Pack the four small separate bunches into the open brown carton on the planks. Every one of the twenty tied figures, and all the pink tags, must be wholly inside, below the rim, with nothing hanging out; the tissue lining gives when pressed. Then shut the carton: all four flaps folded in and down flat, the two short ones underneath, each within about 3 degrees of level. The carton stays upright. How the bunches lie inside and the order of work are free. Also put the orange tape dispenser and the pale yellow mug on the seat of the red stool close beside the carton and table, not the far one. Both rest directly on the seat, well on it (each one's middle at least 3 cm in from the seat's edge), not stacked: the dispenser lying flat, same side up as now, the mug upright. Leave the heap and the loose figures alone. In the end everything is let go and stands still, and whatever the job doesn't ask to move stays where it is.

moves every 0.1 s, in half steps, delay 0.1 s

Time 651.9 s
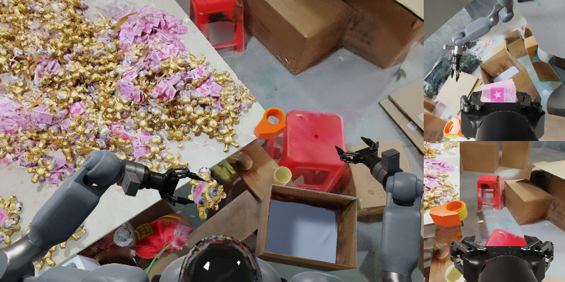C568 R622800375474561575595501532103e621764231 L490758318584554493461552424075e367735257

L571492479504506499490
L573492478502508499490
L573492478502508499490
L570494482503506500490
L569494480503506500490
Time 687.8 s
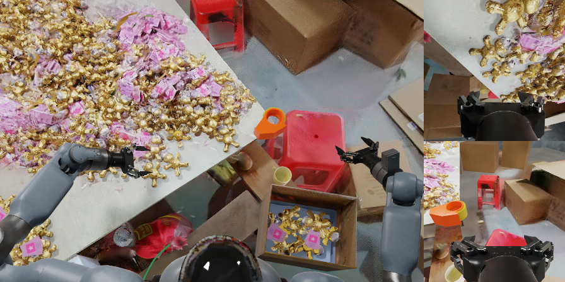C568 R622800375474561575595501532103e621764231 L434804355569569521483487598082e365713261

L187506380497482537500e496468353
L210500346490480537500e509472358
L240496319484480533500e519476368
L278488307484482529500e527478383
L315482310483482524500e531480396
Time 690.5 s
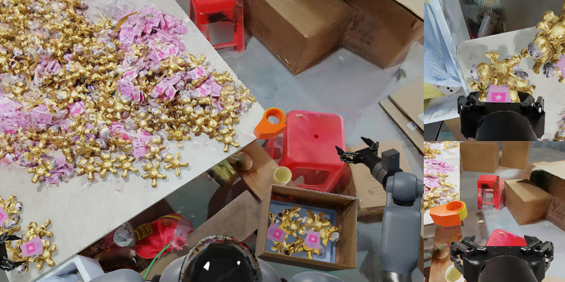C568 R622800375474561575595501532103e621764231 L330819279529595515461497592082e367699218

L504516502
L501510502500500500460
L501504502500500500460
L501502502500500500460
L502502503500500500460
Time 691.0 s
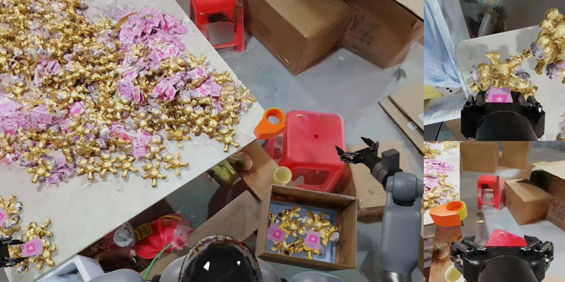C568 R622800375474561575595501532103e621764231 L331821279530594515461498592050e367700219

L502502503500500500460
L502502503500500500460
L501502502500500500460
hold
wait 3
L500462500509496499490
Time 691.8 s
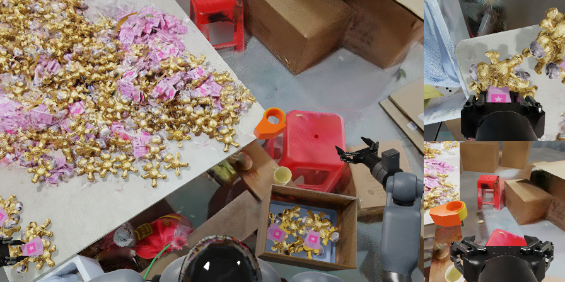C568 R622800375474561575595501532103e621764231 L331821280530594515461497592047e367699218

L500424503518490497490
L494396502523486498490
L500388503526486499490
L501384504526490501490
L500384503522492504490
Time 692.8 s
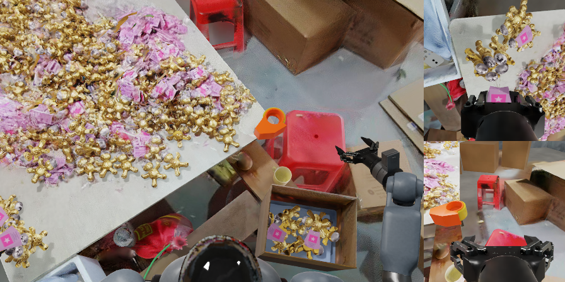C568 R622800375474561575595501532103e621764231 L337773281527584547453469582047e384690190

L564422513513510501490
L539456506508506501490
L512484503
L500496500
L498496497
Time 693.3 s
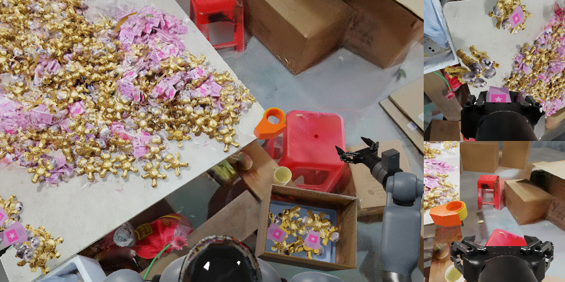C568 R622800375474561575595501532103e621764231 L346762283529581551457463583047e390690184

L498496497
L498496497
hold
hold
hold
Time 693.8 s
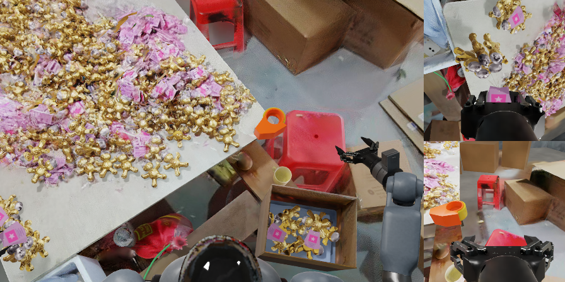C568 R622800375474561575595501532103e621764231 L346762283529581551457463582047e391690183

hold
hold
hold
hold
hold
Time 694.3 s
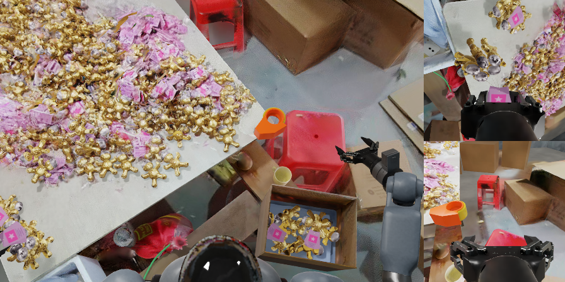C568 R622800375474561575595501532103e621764231 L346761283529581552457463582047e391690183

hold
hold
hold
hold
hold
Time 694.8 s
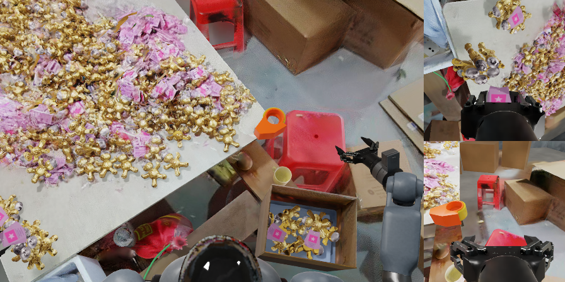C568 R622800375474561575595501532103e621764231 L346761283529581552457463582047e391690183

hold
hold
hold
hold
hold
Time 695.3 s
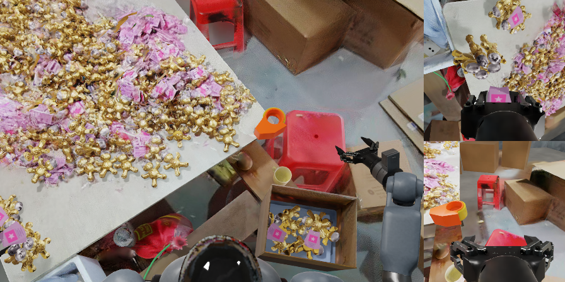C568 R622800375474561575595501532103e621764231 L346761283529581552457463582047e391690183

hold
hold
hold
hold
hold
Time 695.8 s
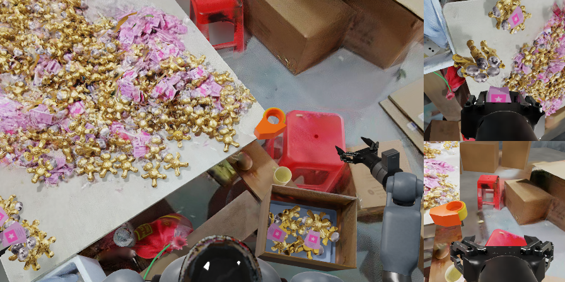C568 R622800375474561575595501532103e621764231 L346761283529581552457463582047e391690183

hold
hold
hold
hold
L528500512500506497490
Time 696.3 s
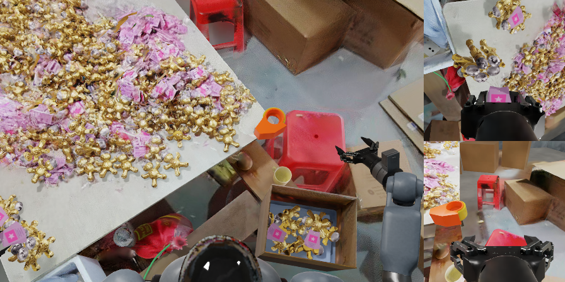C568 R622800375474561575595501532103e621764231 L346761283529581552457463582047e391690183

L557500521501512494490
L573500526503514493490
L573500526503514493490
L573500526503514493490
L572500525504514495490
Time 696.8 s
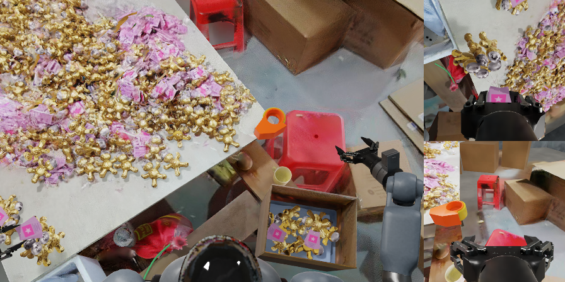C568 R622800375474561575595501532103e621764231 L360761288538578550463463585047e391690183

L575500525504514495490
L576500524503514493490
L574500524503514493490
L574500524503514493490
L576500524503514493490
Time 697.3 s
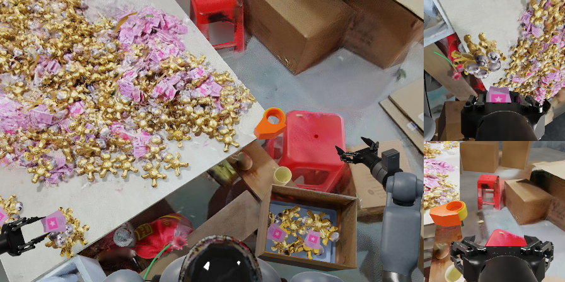C568 R622800375474561575595501532103e621764231 L377761293547575547472462588047e391691183

L575500522501516492490
L577498521501516492490
L576500520501514494490
L576500520501514494490
L577500518501516494490
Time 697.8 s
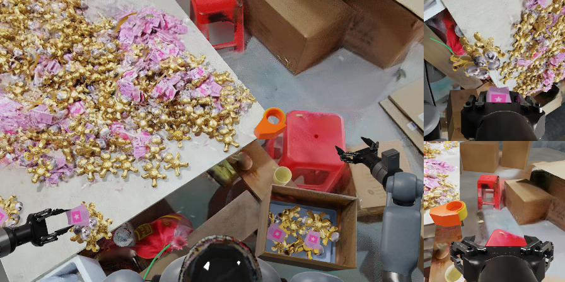C568 R622800375474561575595501532103e621764231 L393761298556571542479462590047e389692185

L577498518500516493490
L578498516500516493490
L577500514501516494490
L578500513500516493490
L577500511500514493490
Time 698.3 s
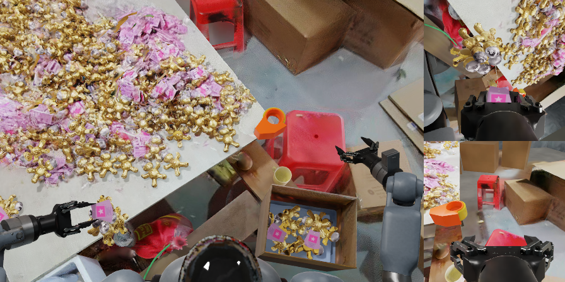C568 R622800375474561575595501532103e621764231 L413760302565568534490463592047e384693190

L577498511498514494490
L579498510498516494490
L579498510499516496490
L576500507499516496490
L577500504497516495490
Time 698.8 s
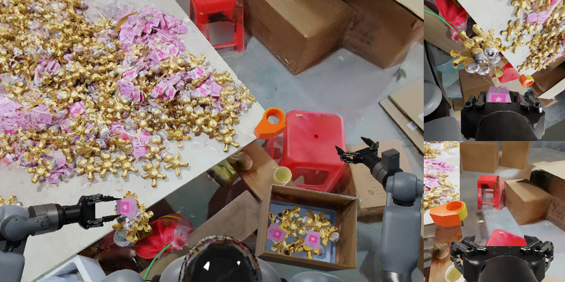C568 R622800375474561575595501532103e621764231 L431759306572564525500463593047e378695198

L577500504497516495490
L578498503497516495490
L579498500497516495490
L576498500497516495490
L576498497497516495490
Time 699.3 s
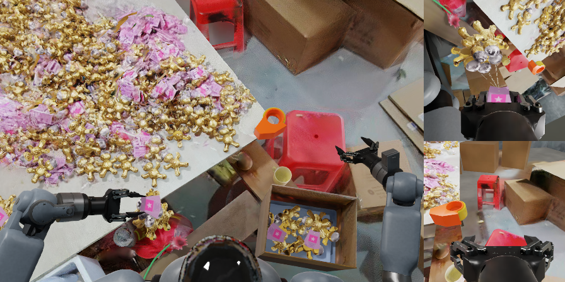C568 R622800375474561575595501532103e621764231 L449759307577562514511466593047e370698210

L578498496497516495490
L577498494498516497490
L576498492496514498490
L575498491496514498490
L575498491497516495490
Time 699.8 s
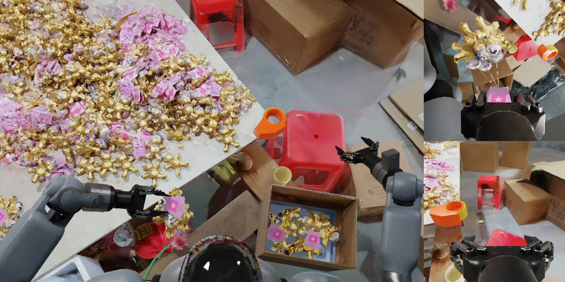C568 R622800375474561575595501532103e621764231 L468758306580560502522468592047e365703226

L576498490497516495490
L575498488496514498490
L574498486496514498490
L574496486498514497490
L573498485499514498490
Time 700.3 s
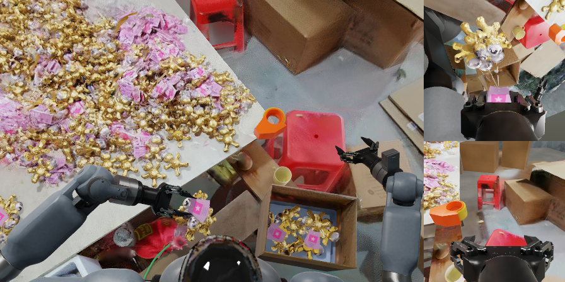C568 R622800375474561575595501532103e621764231 L484758305581558491531470590047e362709245

L573498485499514498490
L572496483499512498490
L572496483499512498490
L570496482499512498490
L570498482497510500490
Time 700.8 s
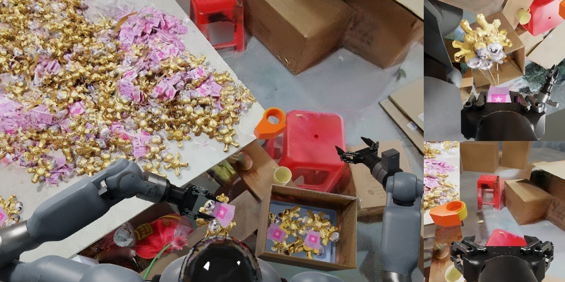C568 R622800375474561575595501532103e621764231 L504756301581556481541471586047e367717270

L572498483499510498490
L572498483499510498490
L570500484500508500490
L570500484500508500490
L570498484500508500490
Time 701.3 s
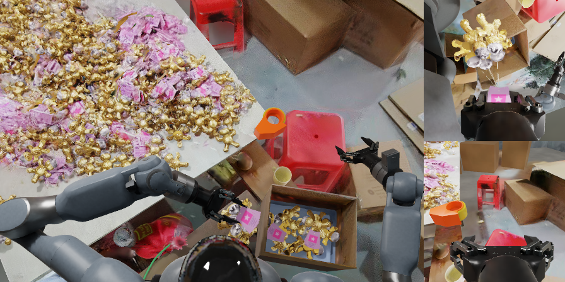C568 R622800375474561575595501532103e621764231 L522756297579555474547471583047e377722291

L571500489500506500490
L572500490500506500490
L569500490
L571502493502504499490
L573504492e571494558
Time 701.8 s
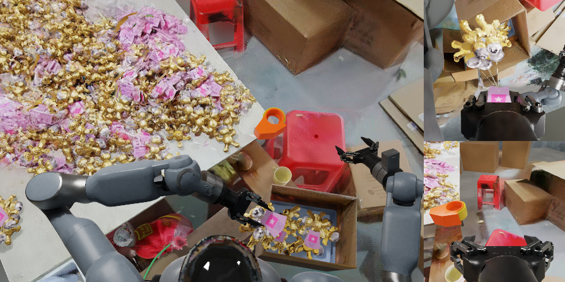C568 R622800375474561575595501532103e621764231 L540755294578555471551470581047e393725309

L571506496501504502490e571488555
L569508500
L572512505
L571514503
L570524504
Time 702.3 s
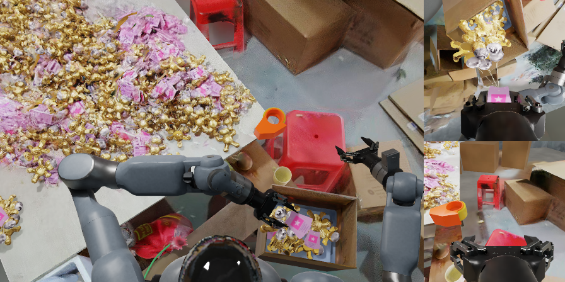C568 R622800375474561575595501532103e621764231 L556756294578555469553469579047e410725321

L565532505500498500490e560496526
L562536505e558494522
L557542504498498501490
L557550504498496501490
L554554503
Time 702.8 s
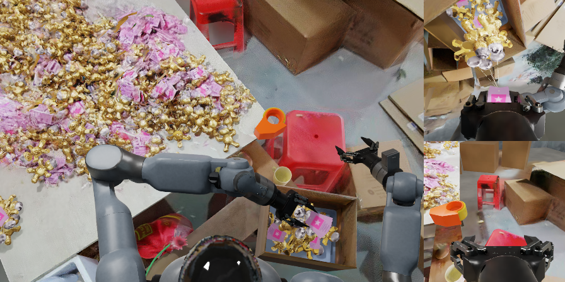C568 R622800375474561575595501532103e621764231 L574764295578555471551470580047e426727327

L552554500498496501490e550512508
L548558502498494501490e546512506
L544560500500494503490
L544560500498494501490
L542564500497494502490
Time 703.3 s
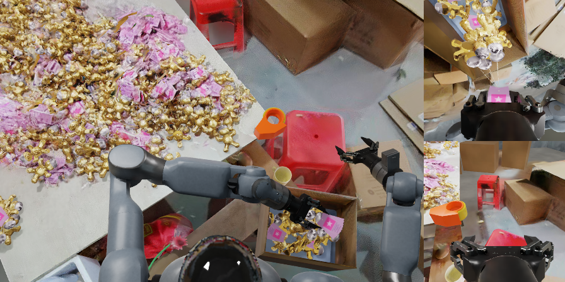C568 R622800375474561575595501532103e621764231 L587777296579555474547471583047e438732328

L540564501497494502490
L534566500500494503490
L529570499500494503490
L525572497498494504490
L515574497499492506490
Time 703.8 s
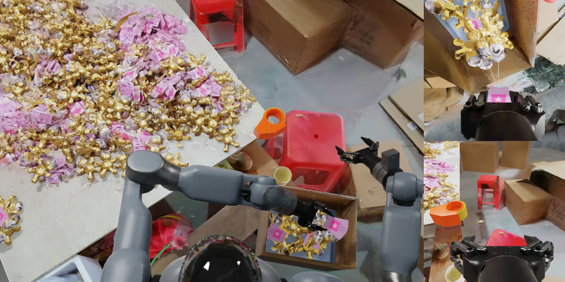C568 R622800375474561575595501532103e621764231 L595793297580556478543473586047e447741326

L505574497499492506490
L501576494497494507490
L498574497499494508490
L495574496500494510490
L492574496500494510490
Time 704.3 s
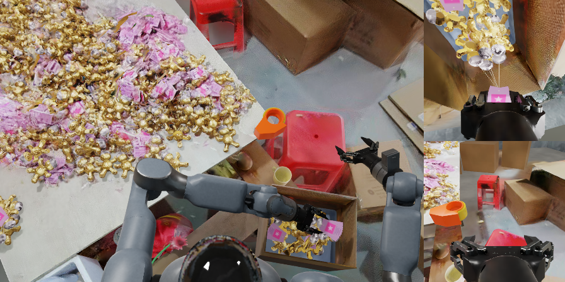C568 R622800375474561575595501532103e621764231 L596810297578560482539476589047e450748323

L483574497501494512490e503534480
L474572499499494513490e497532482
L473564497498496511490
L481544501501496509490
L481536501501496509490
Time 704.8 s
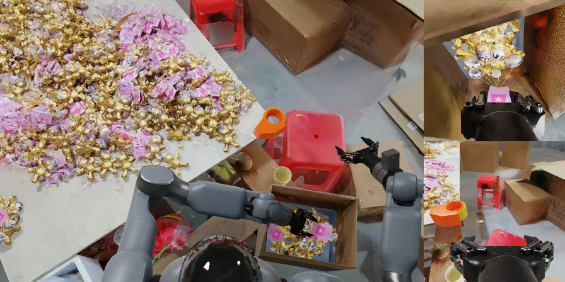C568 R622800375474561575595501532103e621764231 L592827298572568486536480591047e451754320

L482532498500498507490
L482534498500498507490
L484530502500498507490
L487524499500500507490
L489520498
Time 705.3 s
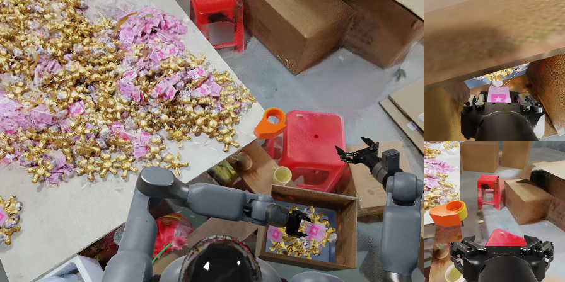C568 R622800375474561575595501532103e621764231 L588833298569571488535481592047e451756319

L491518494501500504490e498510494
L491516494
L492516496500498503490
L493514500
L494510499
